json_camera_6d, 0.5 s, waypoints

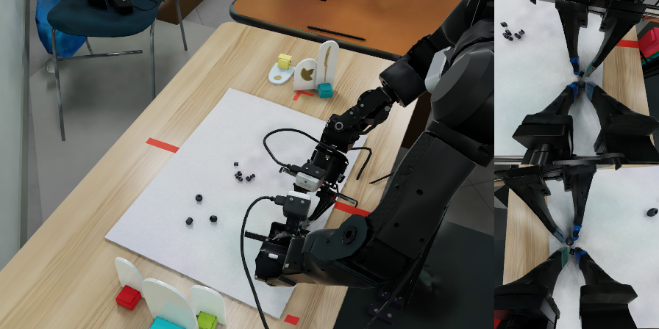R 105 118 1056, -39 92 6, -84 -39 37, 9. L 97 137 1041, 25 -11 96, 95 22 -22, 14. Camera 870, 0 -69 -73
{"right": {"position": [0.105, 0.118, 1.056], "rotation": [-0.364, -0.094, -0.927, -0.844, -0.388, 0.371], "gripper": 0.009}, "left": {"position": [0.097, 0.137, 1.041], "rotation": [0.191, -0.969, -0.156, 0.949, 0.223, -0.223], "gripper": 0.014}}

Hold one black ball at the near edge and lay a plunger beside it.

{"right": {"position": [0.103, 0.124, 1.055], "rotation": [-0.358, -0.100, -0.928, -0.844, -0.391, 0.367], "gripper": 0.024}, "left": {"position": [0.097, 0.139, 1.042], "rotation": [0.199, -0.969, -0.146, 0.949, 0.228, -0.219], "gripper": 0.011}}
